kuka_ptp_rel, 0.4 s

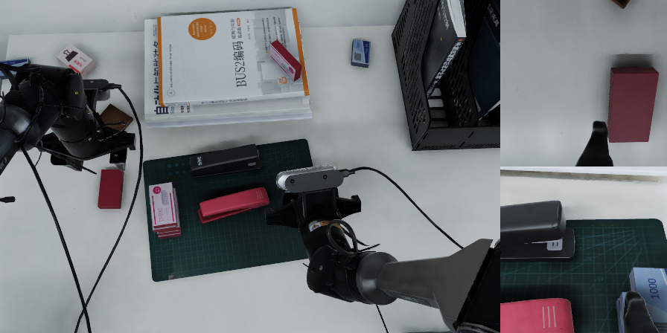R joints 57 98 -27 71 -39 -31, 282 -110 66, 77 8 -64, 10 -99 0, 33. L joints -11 105 -71 -2 60 -10, 327 218 84, 0 1 -100, -2 -100 -1, 62. Camera -3 -10 854, 38 -2 -93, -3 -100 0

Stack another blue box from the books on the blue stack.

R: PTP_REL {A1 0.17, A2 2.58, A3 0.34, A4 -3.10, A5 -1.04, A6 3.99}
R: GRIP(26.9)
L: PTP_REL {A1 0.22, A2 4.48, A3 3.87, A4 -1.21, A5 -8.07, A6 0.87}
L: GRIP(62.0)
